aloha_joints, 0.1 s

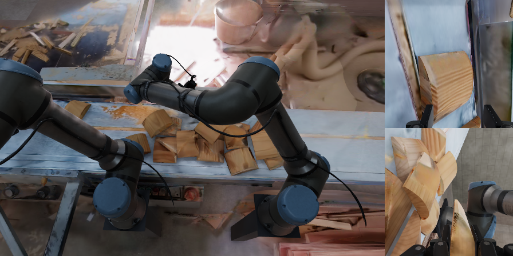R joints -34 -137 -67 -143 87 86, 365 -23 232, -49 -84 -22, -6 -22 97, 28. L joints -4 -117 -105 -58 43 12, 368 825 175, 73 -15 -67, 65 -14 75, 60. Camera -158 44 1037, 50 1 -86, 4 -100 1
[-0.076, -2.044, -1.834, -1.014, 0.759, 0.218, 0.68, -0.596, -2.391, -1.162, -2.496, 1.527, 1.496, 0.32]

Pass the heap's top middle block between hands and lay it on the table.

[-0.076, -2.044, -1.834, -1.014, 0.759, 0.218, 0.68, -0.597, -2.376, -1.142, -2.531, 1.526, 1.495, 0.00]
